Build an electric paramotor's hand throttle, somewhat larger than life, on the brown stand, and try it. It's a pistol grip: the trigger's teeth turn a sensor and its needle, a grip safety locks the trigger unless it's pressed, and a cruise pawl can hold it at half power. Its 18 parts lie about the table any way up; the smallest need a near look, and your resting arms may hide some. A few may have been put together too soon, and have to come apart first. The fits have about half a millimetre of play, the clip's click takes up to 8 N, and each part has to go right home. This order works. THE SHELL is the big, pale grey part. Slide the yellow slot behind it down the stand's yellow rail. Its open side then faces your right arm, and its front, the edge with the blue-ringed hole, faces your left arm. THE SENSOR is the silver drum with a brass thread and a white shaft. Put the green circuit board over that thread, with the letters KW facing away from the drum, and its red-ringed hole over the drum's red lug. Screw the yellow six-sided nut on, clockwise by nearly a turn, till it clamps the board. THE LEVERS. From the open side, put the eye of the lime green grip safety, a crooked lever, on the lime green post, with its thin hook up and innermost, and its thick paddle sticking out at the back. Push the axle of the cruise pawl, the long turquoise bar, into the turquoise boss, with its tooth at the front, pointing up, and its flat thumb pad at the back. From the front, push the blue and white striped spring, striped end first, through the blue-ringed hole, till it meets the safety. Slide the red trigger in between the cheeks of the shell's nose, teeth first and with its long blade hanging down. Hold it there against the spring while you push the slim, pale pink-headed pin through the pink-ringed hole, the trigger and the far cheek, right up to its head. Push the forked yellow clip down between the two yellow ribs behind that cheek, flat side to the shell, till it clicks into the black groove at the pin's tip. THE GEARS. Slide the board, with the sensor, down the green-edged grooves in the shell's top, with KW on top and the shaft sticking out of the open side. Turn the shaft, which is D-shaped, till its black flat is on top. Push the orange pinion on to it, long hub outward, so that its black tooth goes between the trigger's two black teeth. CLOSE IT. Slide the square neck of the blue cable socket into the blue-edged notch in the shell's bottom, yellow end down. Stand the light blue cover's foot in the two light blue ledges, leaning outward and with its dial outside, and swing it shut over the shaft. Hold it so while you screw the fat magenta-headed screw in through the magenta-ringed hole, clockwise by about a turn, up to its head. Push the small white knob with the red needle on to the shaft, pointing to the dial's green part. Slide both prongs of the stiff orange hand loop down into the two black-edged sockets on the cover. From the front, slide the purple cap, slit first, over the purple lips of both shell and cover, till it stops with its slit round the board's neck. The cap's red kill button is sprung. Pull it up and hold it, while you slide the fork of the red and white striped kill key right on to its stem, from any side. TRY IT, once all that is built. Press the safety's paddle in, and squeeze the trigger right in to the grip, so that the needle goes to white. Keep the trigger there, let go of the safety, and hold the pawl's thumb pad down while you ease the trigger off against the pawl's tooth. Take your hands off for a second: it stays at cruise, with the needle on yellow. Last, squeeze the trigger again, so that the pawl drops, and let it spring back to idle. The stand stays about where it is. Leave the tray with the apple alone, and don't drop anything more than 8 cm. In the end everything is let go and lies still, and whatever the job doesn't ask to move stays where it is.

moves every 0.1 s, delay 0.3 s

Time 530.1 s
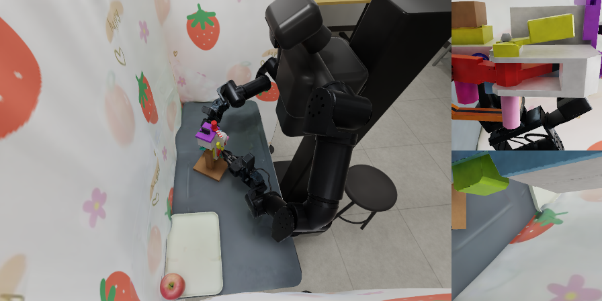C556 R472714403461548422411501545000e568666484 L499707390432502573573501568000e562652297

R500503501 L495497500
R500502501 L495497500
R500502501 L495497501
R500502501 L497498500
R500502501 L499498498
R500502501 L501498497
L502498497
L503499498
L503499498
L504499497
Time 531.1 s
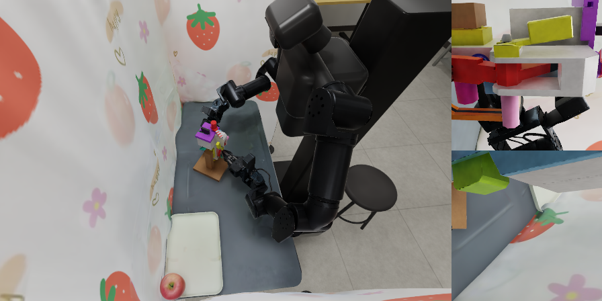C556 R472714403461548422411501545000e567666484 L500706389432502573573501568000e563652297

L505498497
R500495501 L509499496
R500489501 L512499496
R502477504 L509500497
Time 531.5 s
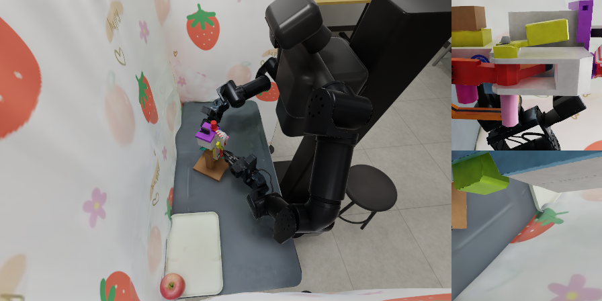C556 R472714403461548422411501545000e567666484 L501706388431501573573501569000e564651296

R503468508 L505501500
R507470517 L502501501
R511476524 L502501501
R511484522 L502501501
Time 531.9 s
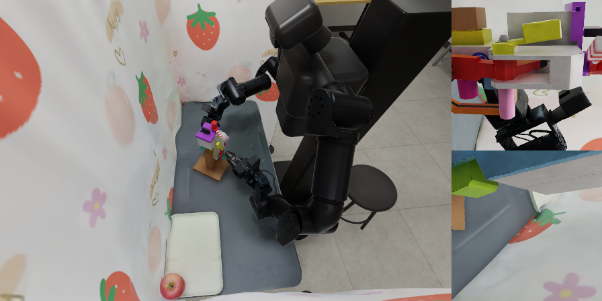C556 R473709404461550422411502546000e569665486 L503705386431501573573501569000e565650295

R513489517 L502501501
R515491513
R515492511
R512493508
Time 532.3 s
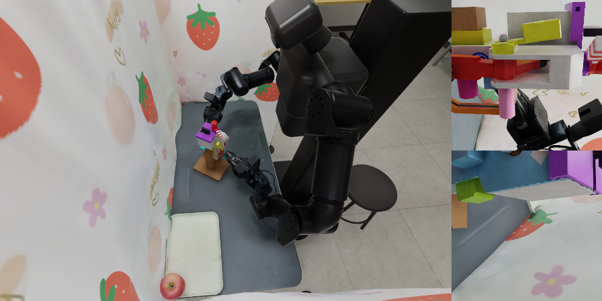C556 R477701412461549422411502546000e574662492 L503705387431501573573501569000e565650295

R510494506
R508494505
R506495505
R505495504
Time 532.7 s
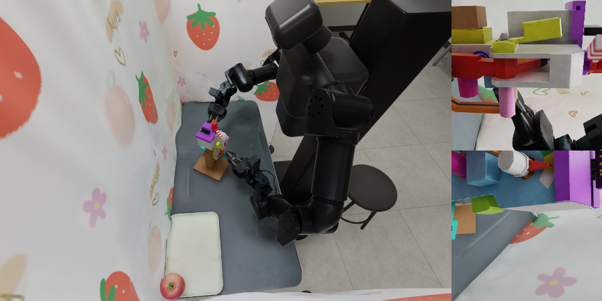C556 R482699416461549422411502546000e579659496 L504705387431501573573501569000e565650295

R506495504
R506494504
R504495502
R501496500
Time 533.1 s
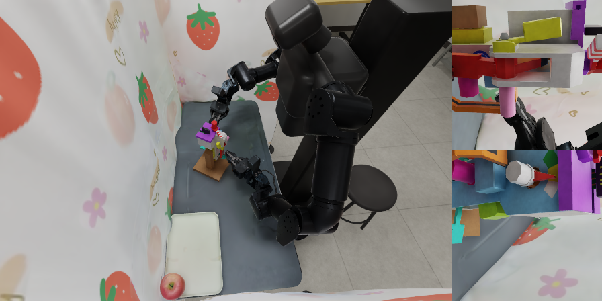C556 R485698418461549422411502546000e582657497 L504705387432501573573501568000e565650295

R500496500e498498505
R500496500
R500497499
R500496498
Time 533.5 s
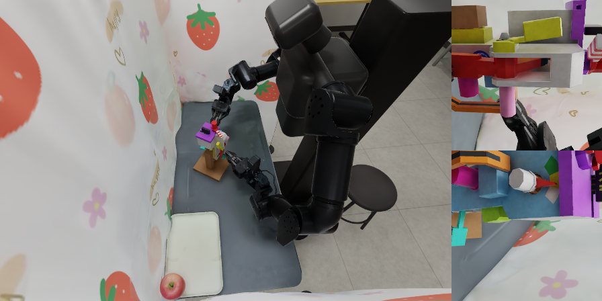C556 R486698419461549422411502546000e583656498 L504705387432502573573501568000e565650295

R500497499
R499498499
hold
hold
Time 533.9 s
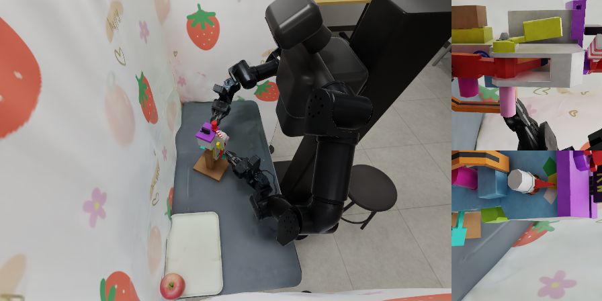C556 R486697419461549422411502546000e583656499 L504705387432502573573501568000e565650295

hold
hold
hold
hold
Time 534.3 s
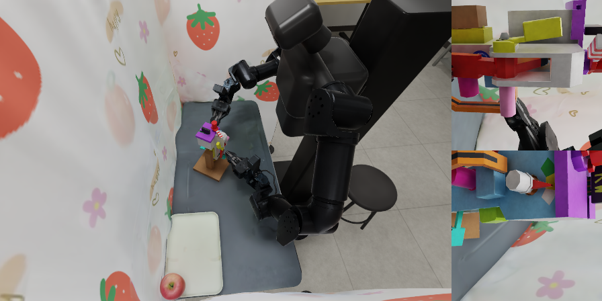C556 R486697419461549422411502546000e583656499 L504705387432502573573501568000e565650295

hold
hold
hold
hold
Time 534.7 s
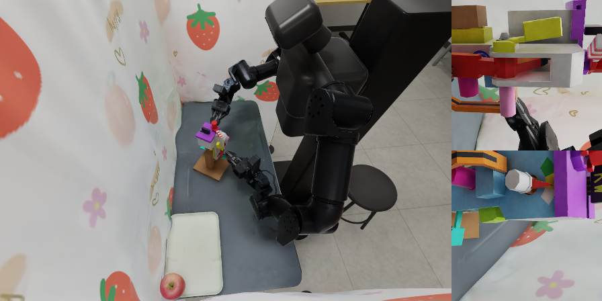C556 R486697419461549422411502546000e583656499 L504705387432502573573501568000e565650295

hold
hold
hold
L494502503
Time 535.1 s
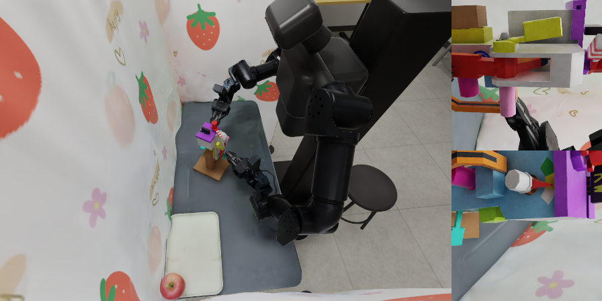C556 R486697419461549422411502546000e583656499 L504705387432502573573501568000e565650295

L489503505
L488501505
L490500503
L491500503
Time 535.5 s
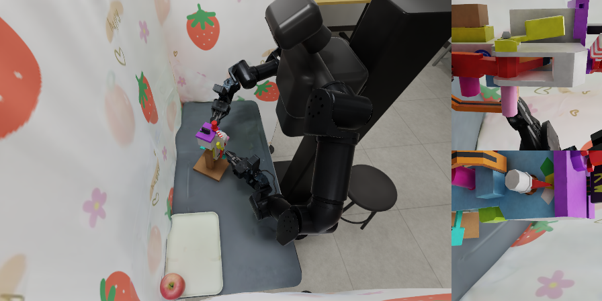C556 R486697419461549422411502546000e583656499 L503706387432502573573500568000e565650295

L491500503
L491499502
L491498502
L492498501
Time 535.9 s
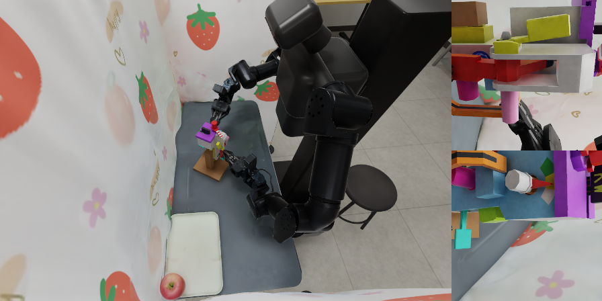C556 R486697419461549422411502546000e583656499 L501706389432502573573500568000e563651297

L493498500
L497498498
L500497496
L504497494
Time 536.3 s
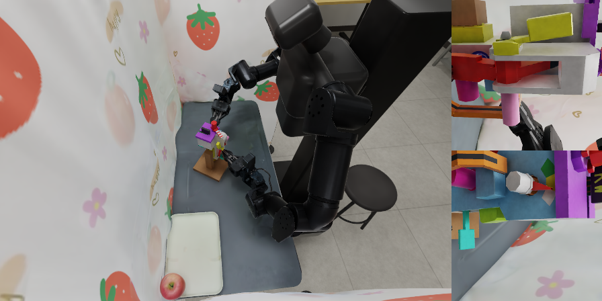C556 R486697419461549422411502546000e583656499 L500707390432502574574500568000e563652297

L507497493
L511495492
L514494491
L514496488
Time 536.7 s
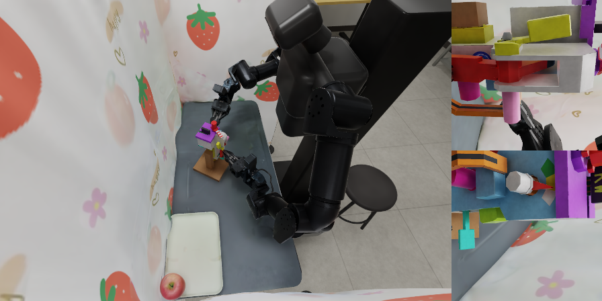C556 R486697419461549422411502546000e583656499 L501706388432502573573501568000e564651296

L512498488
L510500488
L508499491
L506500492
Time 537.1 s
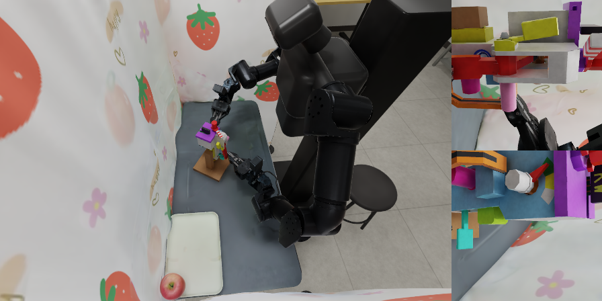C556 R486697419461549422411502546000e583656499 L507704385432502573573501568000e566649293

L505500493
L505500494
L504501493
L504500493
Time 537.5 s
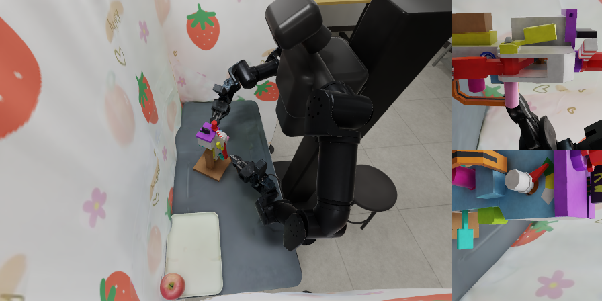C556 R486697419461549422411502546000e583656499 L510704381432501573573501568000e568647292

L503501494
L502501497e506500499
hold
L499500498
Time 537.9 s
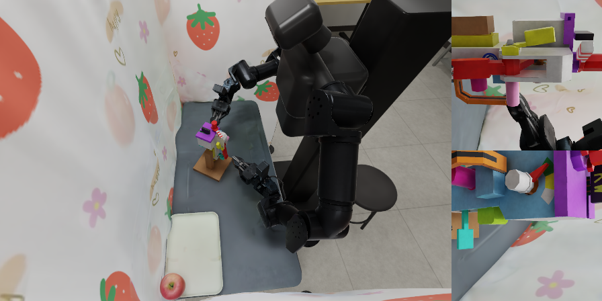C556 R486697419461549422411502546000e583656499 L512704379432501573573501568000e569646291

L498500499
hold
hold
R500500500500500500540 L501499497500500500540
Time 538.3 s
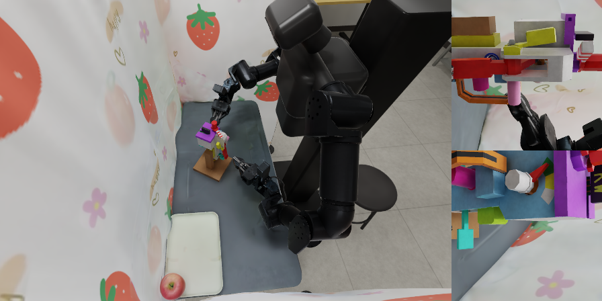C556 R486697419461549422411502546000e583656499 L512704379432502573573500568000e571646291

R500500500500500500540 L503499495500500500540
R500500500500500500540 L504500495500500500540
R500500500500500500540 L503500498500500500540
R500500500500500500539 L501501499500500500540
R500500500500500500526 L501500499500500500528
R500500500500500500511 L501500499500500500513
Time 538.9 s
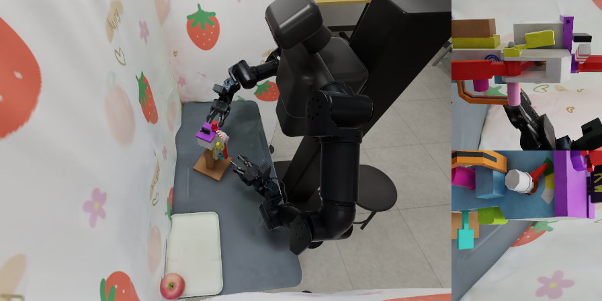C556 R486697419461549422411502546048e583656499 L513704377432502573573501568046e571646290

hold
hold
hold
hold
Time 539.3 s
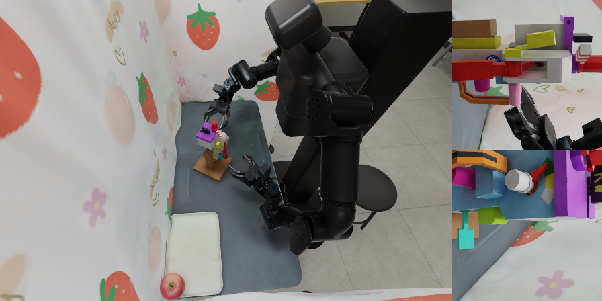C556 R486697419461549422411502546080e583656499 L513704377432502573573501568079e571646290

hold
hold
hold
hold
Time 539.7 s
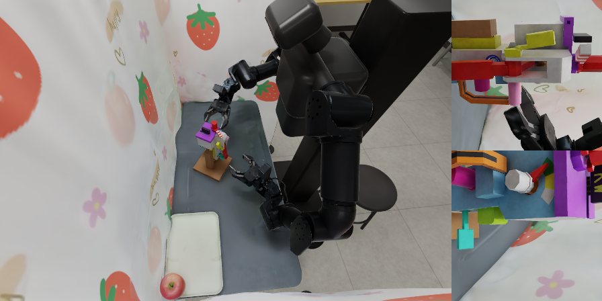C556 R486697419461549422411502546080e583656499 L513704377432502573573501568079e571646290

hold
hold
hold
hold
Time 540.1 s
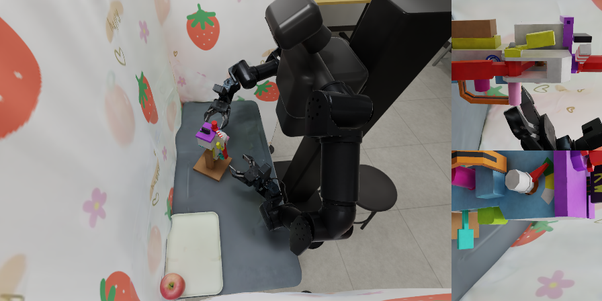C556 R486697419461549422411502546080e583656499 L513704377432502573573501568079e571646290

hold
hold
hold
hold
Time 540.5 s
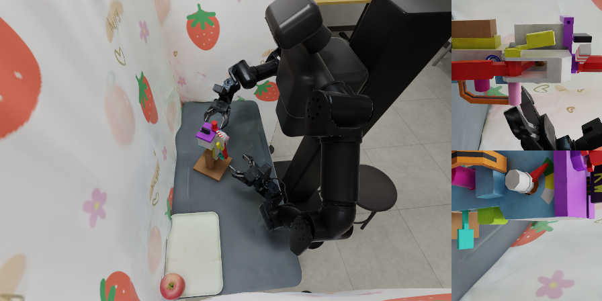C556 R486697419461549422411502546080e583656499 L513704377432502573573501568079e571646290

done
